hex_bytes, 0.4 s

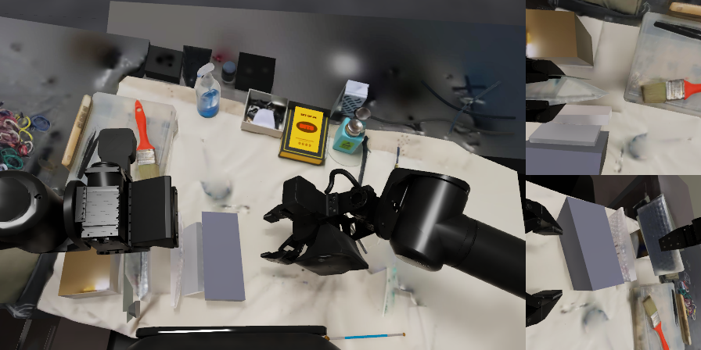R 104 729 139, -68 73 -7, 9 18 98, 69. L -129 690 124, 0 100 1, 100 0 9, 25. Camera 846, 12 93 34, 99 -13 0

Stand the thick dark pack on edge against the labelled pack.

6A87CDA697DA85A4E25A87FD87DB547FC7F97FDFFF
